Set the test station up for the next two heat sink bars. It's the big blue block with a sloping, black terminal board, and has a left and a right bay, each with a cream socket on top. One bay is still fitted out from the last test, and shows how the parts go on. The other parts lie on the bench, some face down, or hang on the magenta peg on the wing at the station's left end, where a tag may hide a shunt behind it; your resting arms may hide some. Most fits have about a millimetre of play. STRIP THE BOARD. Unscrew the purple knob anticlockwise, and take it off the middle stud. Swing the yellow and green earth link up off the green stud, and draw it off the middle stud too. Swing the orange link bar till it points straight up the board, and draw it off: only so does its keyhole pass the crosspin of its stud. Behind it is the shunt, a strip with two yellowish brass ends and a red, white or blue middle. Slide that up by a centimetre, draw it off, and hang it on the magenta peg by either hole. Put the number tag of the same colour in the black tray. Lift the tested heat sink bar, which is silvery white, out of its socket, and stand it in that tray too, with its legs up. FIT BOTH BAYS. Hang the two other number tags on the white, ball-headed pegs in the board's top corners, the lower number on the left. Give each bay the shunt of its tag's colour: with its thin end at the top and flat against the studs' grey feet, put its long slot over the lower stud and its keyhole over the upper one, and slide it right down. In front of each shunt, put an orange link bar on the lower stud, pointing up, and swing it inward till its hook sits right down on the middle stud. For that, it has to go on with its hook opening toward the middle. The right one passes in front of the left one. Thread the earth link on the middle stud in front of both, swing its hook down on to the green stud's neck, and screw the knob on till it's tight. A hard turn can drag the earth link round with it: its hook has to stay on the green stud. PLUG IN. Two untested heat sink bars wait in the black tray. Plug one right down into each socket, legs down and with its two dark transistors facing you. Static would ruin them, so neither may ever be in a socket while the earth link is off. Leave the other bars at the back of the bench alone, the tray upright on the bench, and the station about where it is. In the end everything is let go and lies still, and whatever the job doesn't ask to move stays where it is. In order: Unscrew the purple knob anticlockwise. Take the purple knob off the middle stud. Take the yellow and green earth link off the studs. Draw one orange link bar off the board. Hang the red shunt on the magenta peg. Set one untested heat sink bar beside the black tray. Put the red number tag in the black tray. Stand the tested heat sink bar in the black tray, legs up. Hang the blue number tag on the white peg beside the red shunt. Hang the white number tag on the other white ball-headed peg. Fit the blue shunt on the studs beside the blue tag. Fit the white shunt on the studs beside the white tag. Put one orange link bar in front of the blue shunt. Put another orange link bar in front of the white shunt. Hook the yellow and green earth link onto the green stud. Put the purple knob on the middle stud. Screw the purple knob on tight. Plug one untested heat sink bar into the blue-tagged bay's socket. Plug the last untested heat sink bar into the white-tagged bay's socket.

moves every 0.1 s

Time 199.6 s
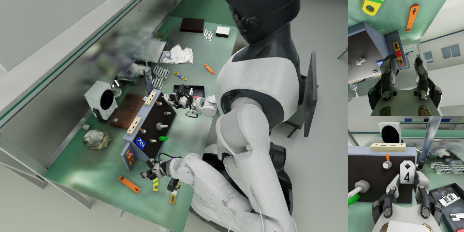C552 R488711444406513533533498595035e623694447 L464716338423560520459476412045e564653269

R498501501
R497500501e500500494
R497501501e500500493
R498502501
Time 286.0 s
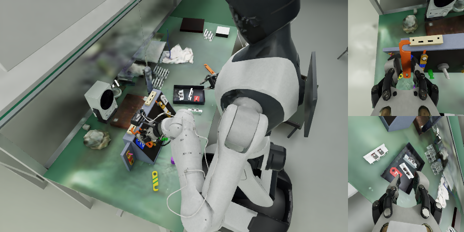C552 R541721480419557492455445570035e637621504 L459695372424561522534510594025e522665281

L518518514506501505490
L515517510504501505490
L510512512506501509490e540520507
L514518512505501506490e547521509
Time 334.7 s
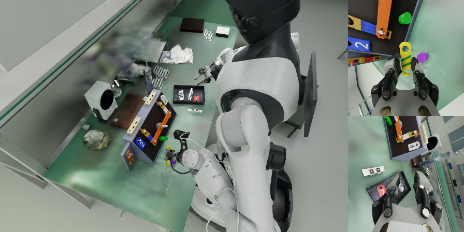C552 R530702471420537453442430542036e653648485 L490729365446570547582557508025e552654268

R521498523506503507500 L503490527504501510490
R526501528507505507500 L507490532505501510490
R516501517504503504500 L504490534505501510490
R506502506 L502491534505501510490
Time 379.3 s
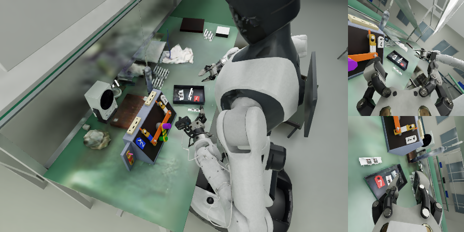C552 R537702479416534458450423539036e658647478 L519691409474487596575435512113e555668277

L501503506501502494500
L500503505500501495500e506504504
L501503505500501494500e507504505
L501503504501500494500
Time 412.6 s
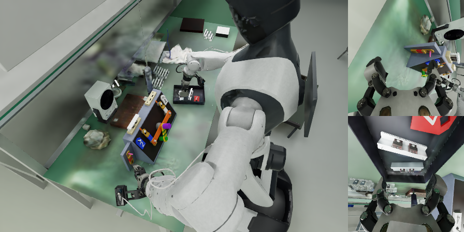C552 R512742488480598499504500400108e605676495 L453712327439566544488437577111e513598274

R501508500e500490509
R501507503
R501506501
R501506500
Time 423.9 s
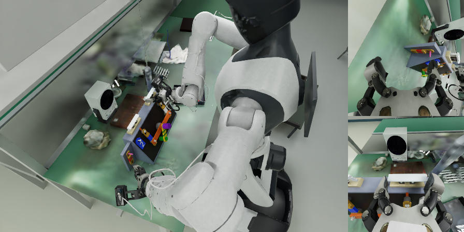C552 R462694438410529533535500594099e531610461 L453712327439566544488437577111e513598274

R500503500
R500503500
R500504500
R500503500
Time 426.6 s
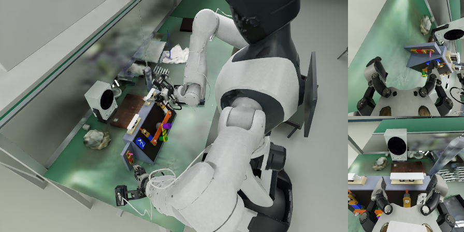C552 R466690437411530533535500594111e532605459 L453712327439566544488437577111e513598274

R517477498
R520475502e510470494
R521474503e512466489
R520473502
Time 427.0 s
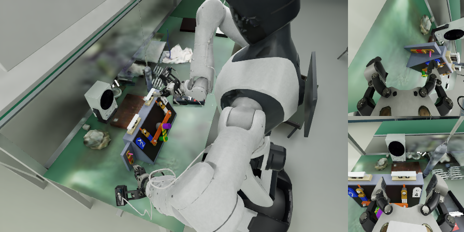C552 R474681438411530533535500594111e535595458 L453712327439566544488437577111e513598274

R512484501
R503494500e503493495
Re500497494
hold
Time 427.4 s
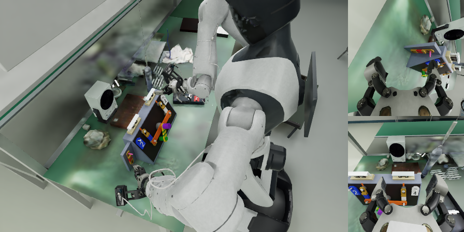C552 R476678438410529533534500594111e537591457 L453712327439566544488437577111e513598274

hold
hold
hold
hold
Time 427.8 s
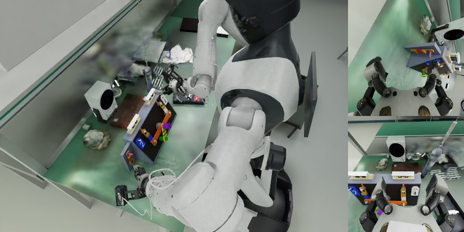C552 R476678438410529533534500594111e537591457 L453712327439566544488437577111e513598274

hold
hold
hold
hold
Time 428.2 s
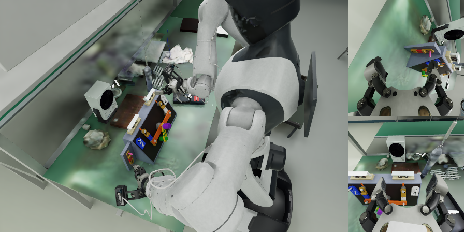C552 R476678438410529533535500594111e537591457 L453712327439566544488437577111e513598274

hold
hold
hold
hold
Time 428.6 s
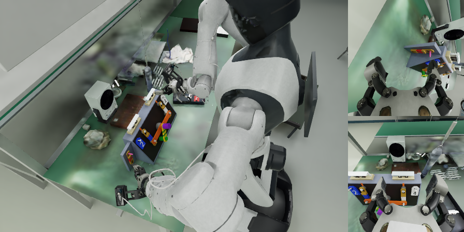C552 R476678438410529533535500594111e537591457 L453712327439566544488437577111e513598274

done
